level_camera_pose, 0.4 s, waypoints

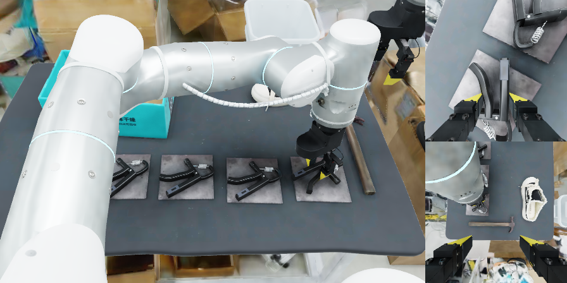R 428 550 686, -1 100 1, -3 -1 100, 85. L 315 819 577, 5 99 -11, -47 12 87, 47. Camera 849, 2 77 63, 100 -2 0
R607637422499600501497499600085 L579705394505599489453512587047

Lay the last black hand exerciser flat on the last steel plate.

L579706394505599489453512588062
